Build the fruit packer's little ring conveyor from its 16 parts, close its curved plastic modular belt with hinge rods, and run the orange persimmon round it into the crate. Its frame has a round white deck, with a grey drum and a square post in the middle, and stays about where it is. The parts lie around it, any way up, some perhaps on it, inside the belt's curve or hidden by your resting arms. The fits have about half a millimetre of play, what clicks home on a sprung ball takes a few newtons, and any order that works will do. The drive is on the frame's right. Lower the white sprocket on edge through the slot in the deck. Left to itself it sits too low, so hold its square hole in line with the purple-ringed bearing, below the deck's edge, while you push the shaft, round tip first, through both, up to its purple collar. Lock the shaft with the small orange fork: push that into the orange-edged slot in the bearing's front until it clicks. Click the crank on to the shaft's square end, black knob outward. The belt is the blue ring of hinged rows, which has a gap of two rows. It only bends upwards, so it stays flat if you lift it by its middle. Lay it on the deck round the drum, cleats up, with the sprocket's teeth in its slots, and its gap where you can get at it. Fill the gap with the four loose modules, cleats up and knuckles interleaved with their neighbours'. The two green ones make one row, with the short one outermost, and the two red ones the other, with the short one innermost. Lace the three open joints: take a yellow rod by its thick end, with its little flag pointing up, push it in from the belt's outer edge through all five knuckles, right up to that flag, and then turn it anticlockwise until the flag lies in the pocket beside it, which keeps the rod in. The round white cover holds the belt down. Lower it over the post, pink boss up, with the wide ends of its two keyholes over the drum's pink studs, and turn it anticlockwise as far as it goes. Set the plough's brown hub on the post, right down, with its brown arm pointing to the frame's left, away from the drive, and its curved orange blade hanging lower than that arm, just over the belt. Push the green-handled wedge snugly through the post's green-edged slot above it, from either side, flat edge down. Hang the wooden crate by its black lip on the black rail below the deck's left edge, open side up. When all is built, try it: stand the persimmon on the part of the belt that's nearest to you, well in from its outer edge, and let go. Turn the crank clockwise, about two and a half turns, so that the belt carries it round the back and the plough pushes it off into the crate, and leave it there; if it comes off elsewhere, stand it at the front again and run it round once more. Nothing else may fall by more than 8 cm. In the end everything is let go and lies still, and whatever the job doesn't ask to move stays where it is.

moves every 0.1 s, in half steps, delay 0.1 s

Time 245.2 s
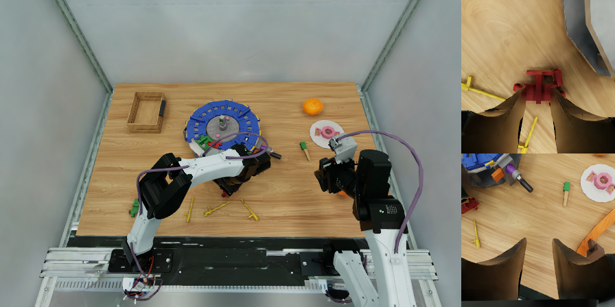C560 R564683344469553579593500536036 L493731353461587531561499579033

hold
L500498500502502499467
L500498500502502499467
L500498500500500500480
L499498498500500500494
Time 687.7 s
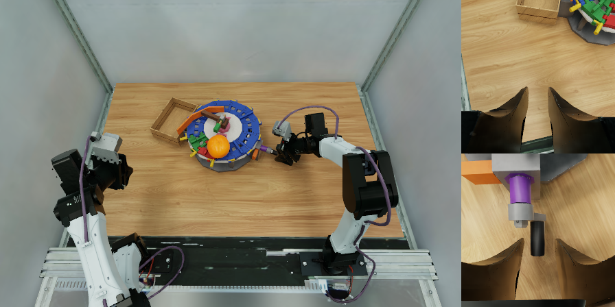C560 R540727383430564532542500591042 L422683348521553582597500475026

hold
R501498502500500500460
R500498500500500500460
R500498500500500500472
R500498500500500500484
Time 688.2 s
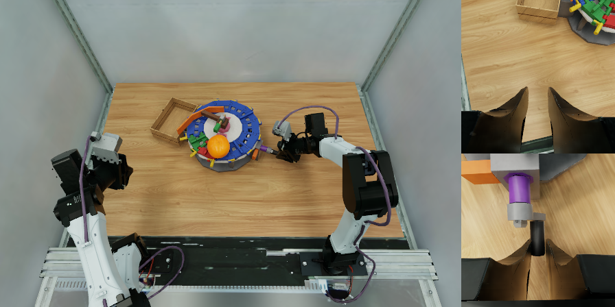C560 R540727383430564532542501591018 L422683348522553582597500475026

R500498500502500499484
R500498500502500499484
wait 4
R494510478491498501490
R488522456480496502490
R480530430471494506490
R474536408463492508490
R471532406466492509490
R468526410469490511490
R468516421477490511490
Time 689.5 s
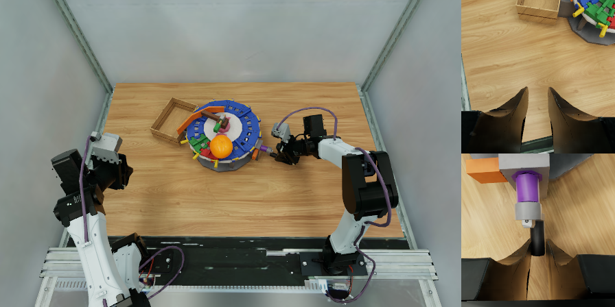C560 R539728379430565529542504591017 L422683348522553582597500475026

R469508430481490511490
R467498436486490513490
R465486440491490512490
R463470452498490513490
R463456464505488513490
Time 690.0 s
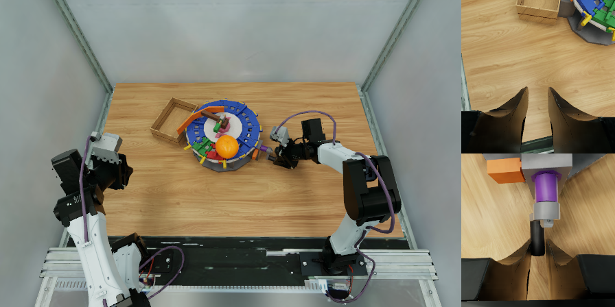C560 R537727375429564530542504591017 L422683348522553582597500475026

R467440482514490513490
R469426499520492511490
R477414516527494510490
R481402532534494510490
R489400548537496508490
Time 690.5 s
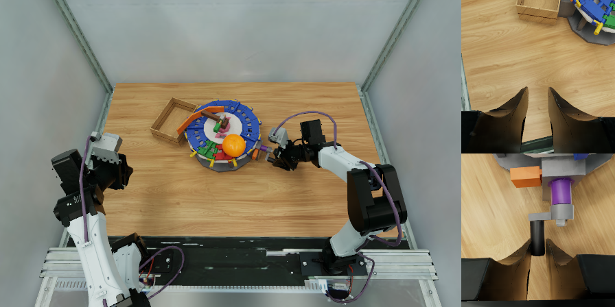C560 R536723372430565531542502591017 L422683348522553582597500474026

R497396562541498506490
R504398574540500505490
R508400581542502501490
R512404588544502500490
R518408594546504499490
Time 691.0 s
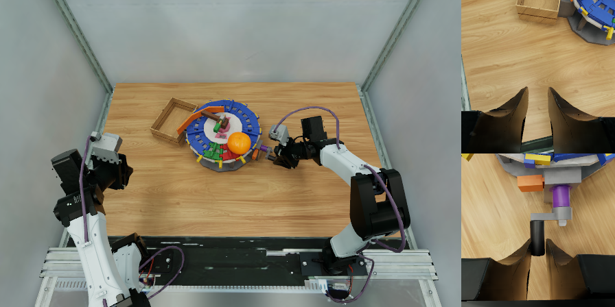C560 R536718372431566530543503590018 L422683348522553582597500474026

R523414598547504498490
R527420602547504498490
R531428605546506496490
R535438607545506494490
R537452603540506493490
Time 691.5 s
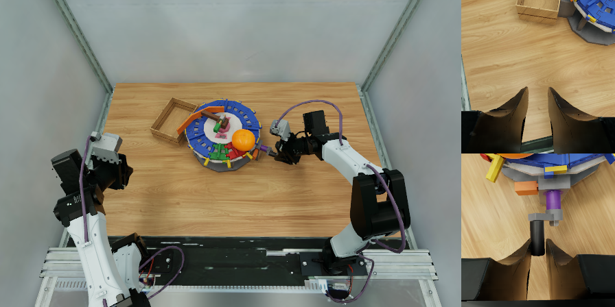C560 R538713376431565532543501590017 L422683348522553582597500474027

R537470594532506491490
R534492575521504492490
R531502556512502493490
R526500548513502495490
R520502535508500498490
